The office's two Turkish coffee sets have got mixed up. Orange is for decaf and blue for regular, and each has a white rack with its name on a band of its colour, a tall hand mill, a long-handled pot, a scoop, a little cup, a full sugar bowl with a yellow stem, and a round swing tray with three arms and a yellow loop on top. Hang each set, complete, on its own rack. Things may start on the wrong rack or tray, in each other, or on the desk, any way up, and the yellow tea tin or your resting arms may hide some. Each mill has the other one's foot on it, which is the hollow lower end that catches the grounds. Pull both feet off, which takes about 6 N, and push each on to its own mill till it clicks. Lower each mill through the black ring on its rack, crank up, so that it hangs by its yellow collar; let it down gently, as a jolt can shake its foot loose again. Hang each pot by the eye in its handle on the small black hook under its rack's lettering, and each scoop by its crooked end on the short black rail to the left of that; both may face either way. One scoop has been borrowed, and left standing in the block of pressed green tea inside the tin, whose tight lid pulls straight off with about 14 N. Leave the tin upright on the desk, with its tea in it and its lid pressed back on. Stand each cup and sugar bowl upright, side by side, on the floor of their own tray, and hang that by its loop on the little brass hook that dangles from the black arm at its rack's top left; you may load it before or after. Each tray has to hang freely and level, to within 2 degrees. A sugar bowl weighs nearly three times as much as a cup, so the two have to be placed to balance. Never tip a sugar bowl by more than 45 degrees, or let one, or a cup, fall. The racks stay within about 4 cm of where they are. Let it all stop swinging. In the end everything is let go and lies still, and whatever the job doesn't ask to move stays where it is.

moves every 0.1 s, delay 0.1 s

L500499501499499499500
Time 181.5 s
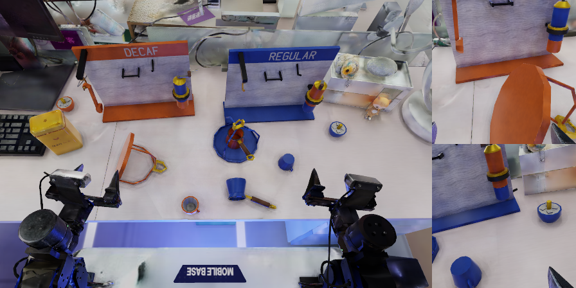C561 R572647311501520598598521495088 L428647311513520597599501487087

L500498502498498498500
L499493507495495495500
L499486511492493492500
L498481516489488488500
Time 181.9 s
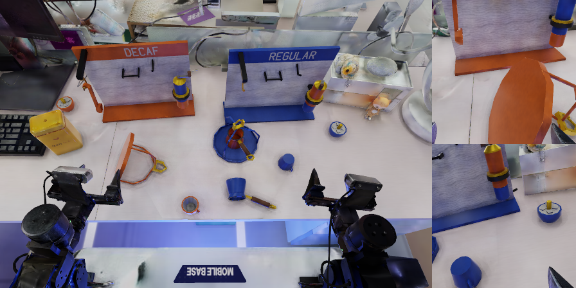C561 R572647311501520598598521495088 L428648312511527596599498490087

L497480519486485486500
L496481521484481486500
L496483522482479486500
L495486521482476488492
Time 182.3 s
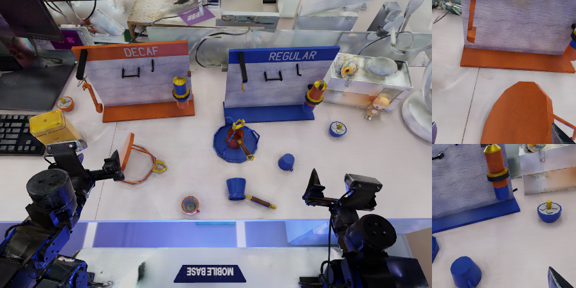C561 R572647311501520598598521495088 L428640321497548588597481513087

L495487521482475490492
L495490521483473493487
L494490521484472495490
L493492521487471499485
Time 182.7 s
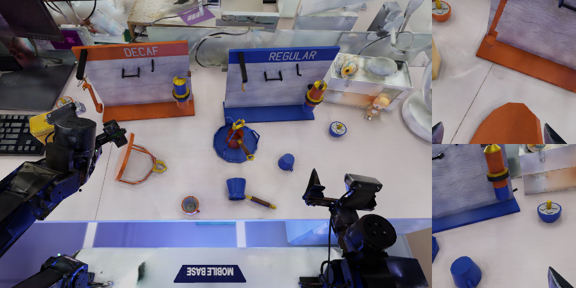C561 R572647311501520598598521495088 L428636331477567571586479547072

L493492521488471502489
L492494522491471507484
L491496522493471510488
L491498523497472515482
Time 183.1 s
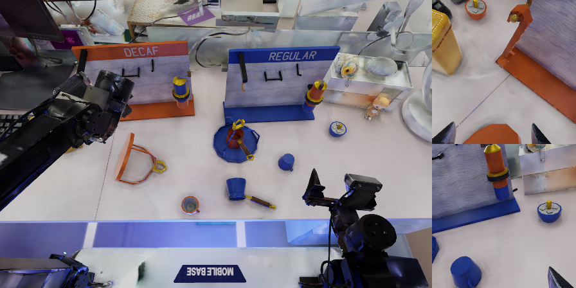C561 R572647311501520598598521495088 L427633340455573552568489573055

L491498525501474518488
L491497523504479520486
L491496521506483520492
L492495514505490516494
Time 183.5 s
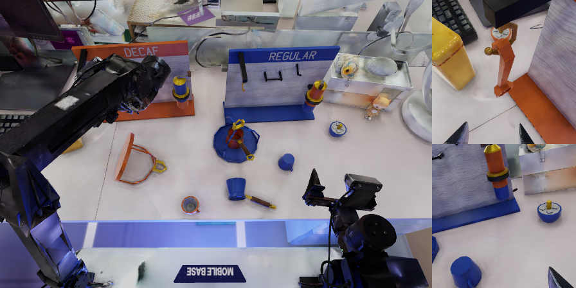C561 R572647311501520598598521495088 L426634352429560536545500589036

L493495507503494512500
L494492502502497507500
L496493499501499505500
L496494498500500503500
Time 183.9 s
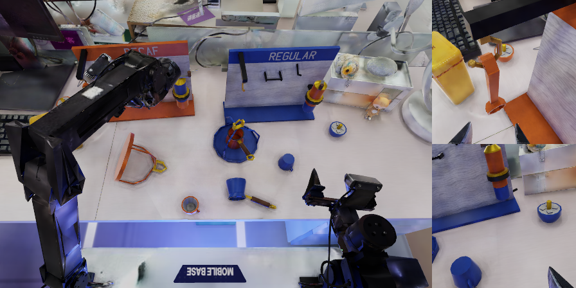C561 R572647311501520598598521495088 L425634355420551533538501592032

L497495498
L496495498500500503500
L496495498500500503500
L496494498500500503500
L496494498
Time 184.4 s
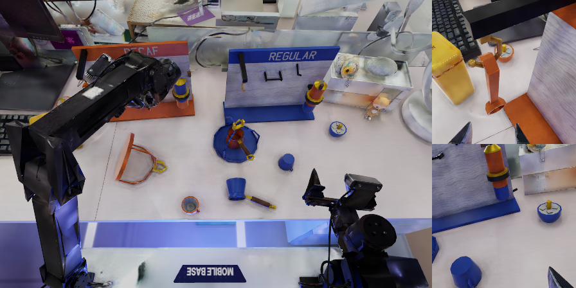C561 R572647311501520598598521495088 L425635355420551533538501592032

L496494497
L496494497
L497494498
L497493498
L496493498
L496494498
L496494498
L497494498
L496494498
L496493498
L496493498
L496494498
L496494497
L496494498
L496494498
L496493498
L497493498
L493494499500498503500
L489494500500496504500
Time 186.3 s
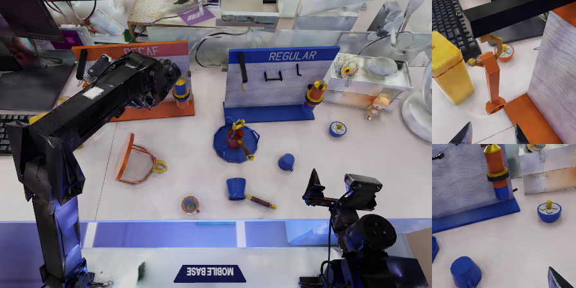C561 R572647311501520598598521495088 L425635355420550533538500592032

L487496501499495504500
L485498501499495504500
L487497500500496504500
L488496500500497504500
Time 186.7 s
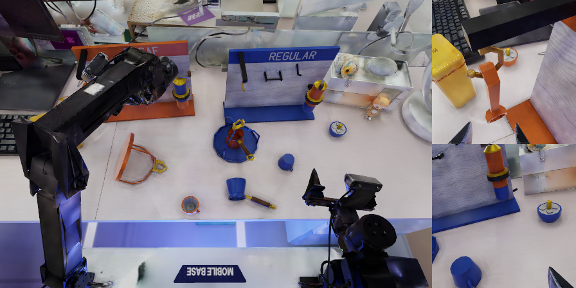C561 R572647311501520598598521495088 L422635356418550529534501594032

L490496500500497504500
L489497500499497503500
L489497500499498503500
L491497499499499503500
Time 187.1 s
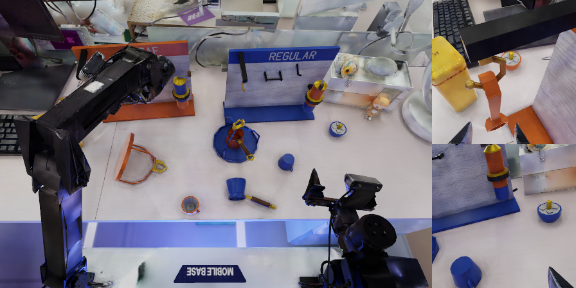C561 R572647311501520598598521495088 L420636357417549526530501595032

L495496499499500503500
L497496498499500503500
L497495498499500503500
L496495498499500503500
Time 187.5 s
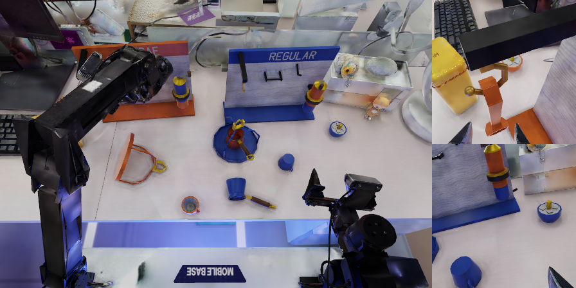C561 R572647311501520598598521495088 L419636357416549526529500596032

L496495498499500503500
L497495498499500503500
L497495498499500503500
L496495498499500503500
L496496498499500503500
L497496498499500503500
L497495498499500503500
L496495498499500503500
L496495498499500503500
L497495498499500503500
L497495498499500503500
L496495498499500503500
L496496498499500503500
L497496498499500503500
L497495498499500503500
L496495498499500503500
L496495498499500503500
L497495498
L497495498
L496495498
L495497499
L495498499
L492501500500500502500
L491502501
L491500501
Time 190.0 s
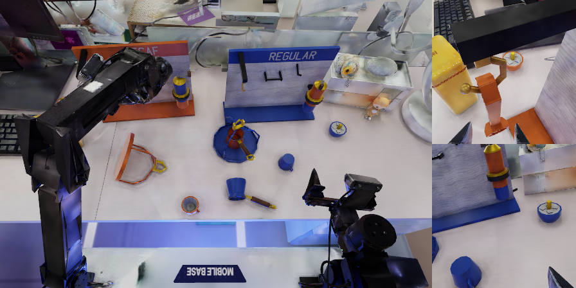C561 R572647311501520598598521495088 L418638358416549525529501596032

L492497501500500501500
L491498500
L491499500
L492498499
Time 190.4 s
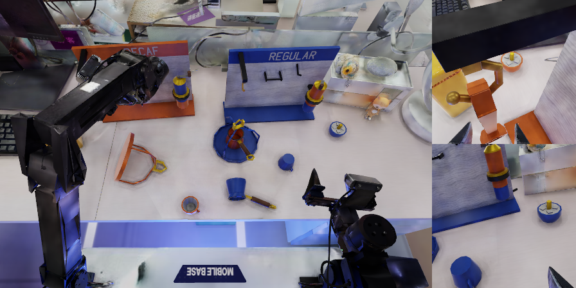C561 R572647311501520598598521495088 L416640359416549525529500596032

L494497499
L495495498
L496494497
L496494497499500501467
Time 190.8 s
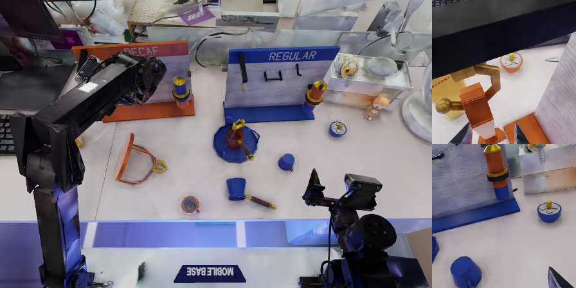C561 R572647311501520598598521495088 L415641360417549525529500596032

L496494497499500501467
L496495497500500501481
L497495497500500501490
L497495497499500501490
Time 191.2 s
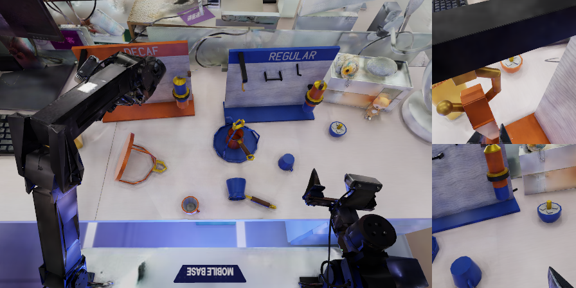C561 R572647311501520598598521495088 L415640360417549526530500596011

L497495497499500501490
L497495497
L497495497
L497495497
L497495497
L497495497
L497495497
L497495497
L497496497
L498497498
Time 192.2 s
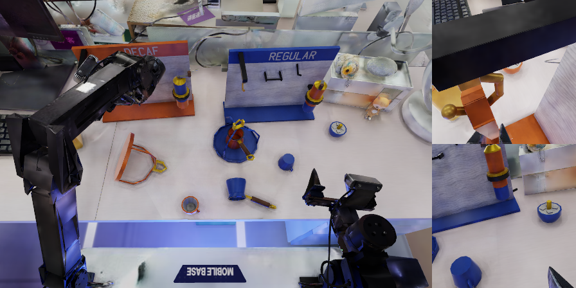C561 R572647311501520598598521495088 L414640359417549526530500595011

L498498499
L499499499
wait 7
L499498500
L499498500
L500496499
L500495499
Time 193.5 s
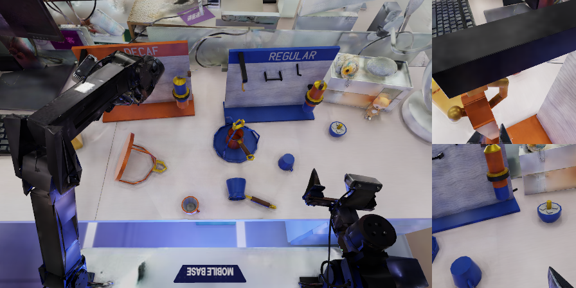C561 R572647311501520598598521495088 L414639359417549525530501595011

L500494498
L500493497
L501494495
L501495493
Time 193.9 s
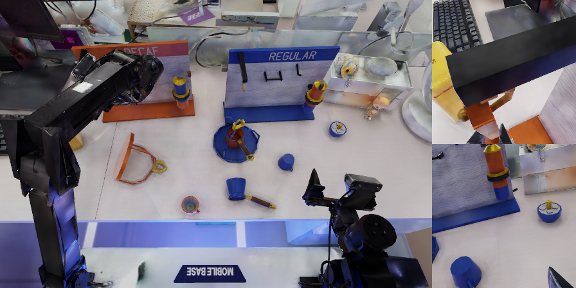C561 R572647311501520598598521495088 L414638358417549525530501595011

L502497488
L502498486
L502499491
L502499492
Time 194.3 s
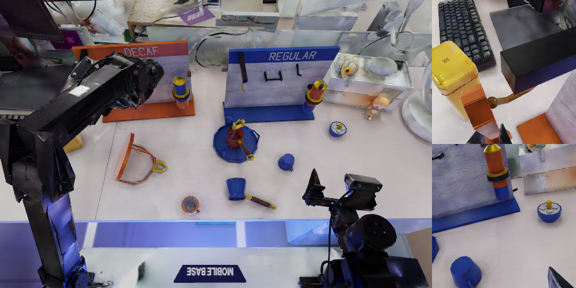C561 R572647311501520598598521495088 L414636353416549525530502595011

L502500492
L503499492
L502500493
L502500493
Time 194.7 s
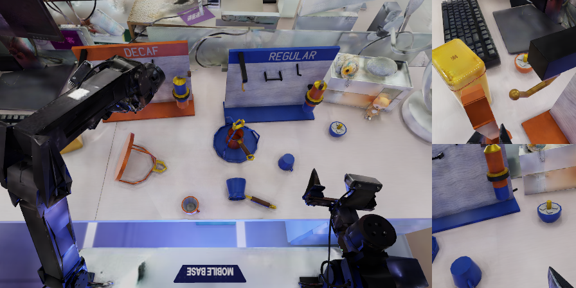C561 R572647311501520598598521495088 L415636350416549525530501596011

L502500493
L502500493
L501500496
hold
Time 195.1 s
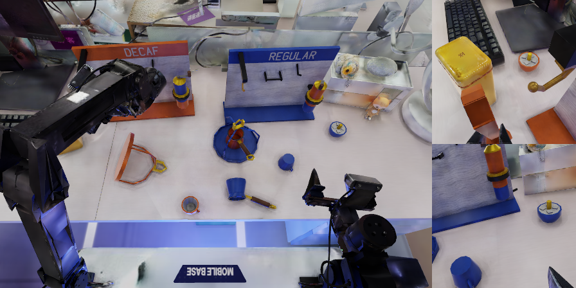C561 R572647311501520598598521495088 L416636348416549525530501596011

hold
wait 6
L501499500500502500490
L502499499500504500490
L506496500500509500490
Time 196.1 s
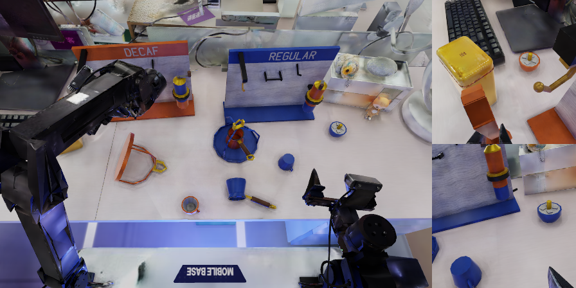C561 R572647311501520598598521495088 L416636347416548526530501595011

L509493500500514500490
L512492501500520501490
L514491503500523501490
L517492507500526501490
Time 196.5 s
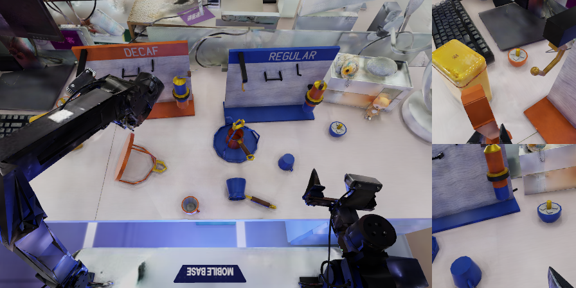C561 R572647311501520598598521495088 L419634345424548544551502586011

L520494509499528500490
L522496513499530500490
L523497516500531500490
L524500521500532500490
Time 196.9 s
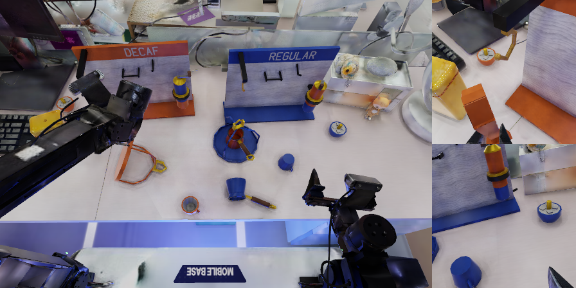C561 R572647311501520598598521495088 L424633347440548563574504567011

L524502524500533500490
L524505529501533500490
L526506532502533500490
L526508536502533500490
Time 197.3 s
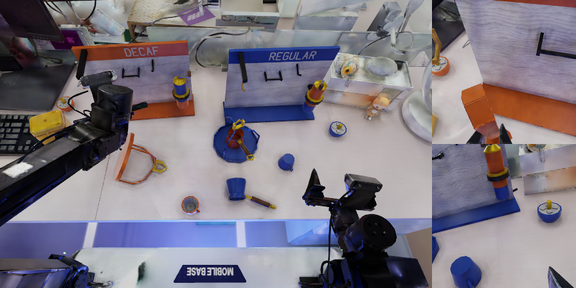C561 R572647311501520598598521495088 L431636354467550580593505535011

L526511538502533501490
L524511535502531501490
L523506533503528500490
L518499525504520499490
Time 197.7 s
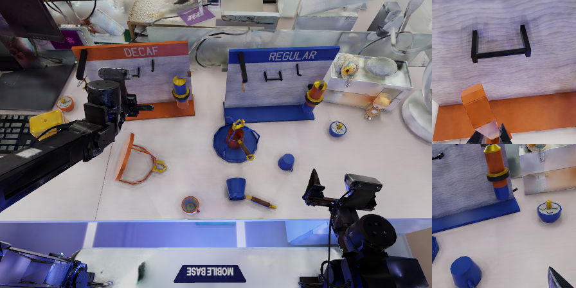C561 R572647311501520598598521495088 L438644366496553584600506500011

L514496518505514499490
L510493511504508499490
L507492508504505498490
L505491506504504498490
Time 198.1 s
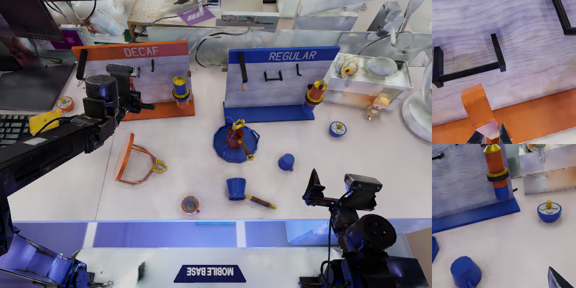C561 R572647311501520598598521495088 L441645370507553584599506488011

L505493505504503498490
L505493505504503499490
L505493505503503499490
L505494504503503499490
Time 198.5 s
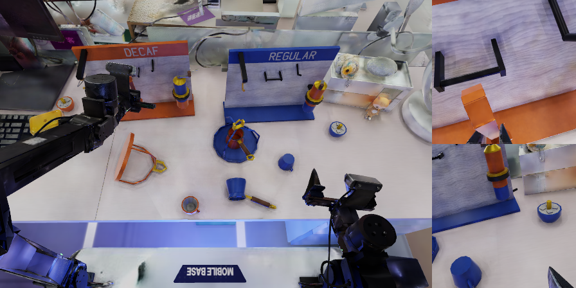C561 R572647311501520598598521495088 L441645371508552585599506487011

L505494504503503499490
L505494504503503498490
L505494504503503498490
L505494504503503498490
L505494504503503499490
L505494504503503499490
L504495504502502499490
L504495503502502499490
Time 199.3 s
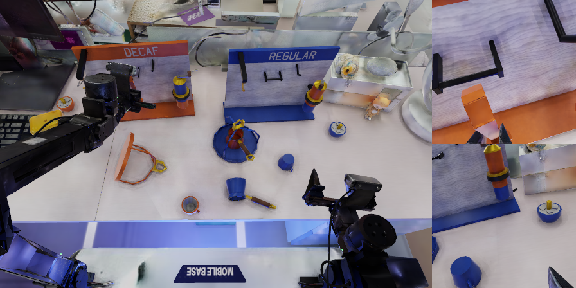C561 R572647311501520598598521495088 L441645371509552585599506486011

L503495503502502499490
L503496503502502499490
L504495503502502499490
L503495503502502499490
L503496503502502499490
L503495503502502499490
L503495503502502499490
L503496503
L503496503
L503495503
L503495503
L503496503
L503496504
L503495504
L503495503
L503495503
L503495503
L503495503
L502495503
L503495503
L502495503
L502495503
L502496503
L502496503
L502496503
L502496503
L502496503
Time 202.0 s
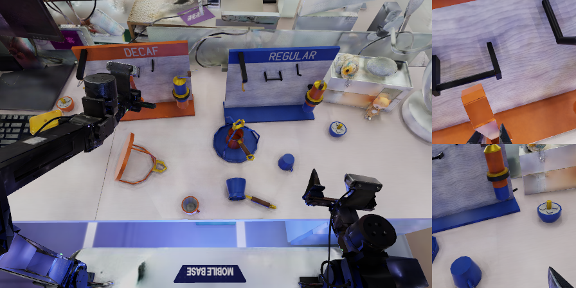C561 R572647311501520598598521495088 L442644371510551585599506485011

L501497502
L501498502
L501498502
L501498501
L501497501
L501497502
L501497502
L501497501
L501498501
L501498501
L501498501
L501498501
L501499502
L500499504
L499500507
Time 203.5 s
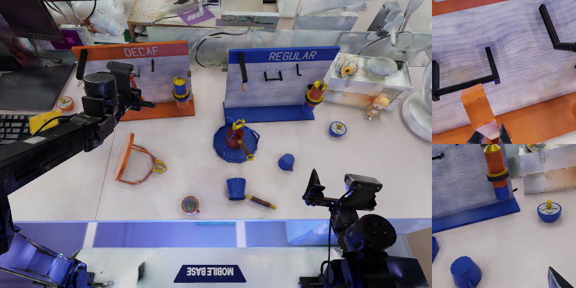C561 R572647311501520598598521495088 L442644372511551586599506484011

L499500510
L499500512
L499501512
L499504509
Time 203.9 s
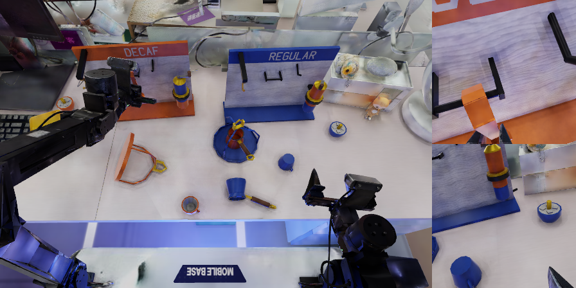C561 R572647311501520598598521495088 L441644375511551586599506485011

L500506507
L500504505
L500503503
L500504502
